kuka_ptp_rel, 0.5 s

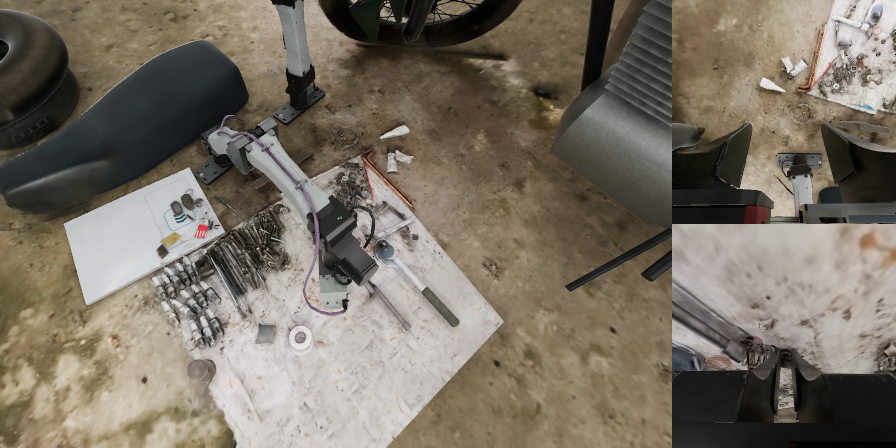R joints -5 148 135 -75 2 40, 476 -186 14, 3 -4 -100, -70 -71 1, 12. L joints 10 87 125 -90 4 10, 281 209 362, 61 4 -79, 0 -100 -5, 87. Camera 667 -390 772, -30 34 -89, 74 67 0

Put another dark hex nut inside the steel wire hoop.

R: PTP_REL {A1 -0.03, A2 -1.81, A3 0.82, A4 -0.49, A5 -0.30, A6 -0.03}
R: GRIP(0.0)
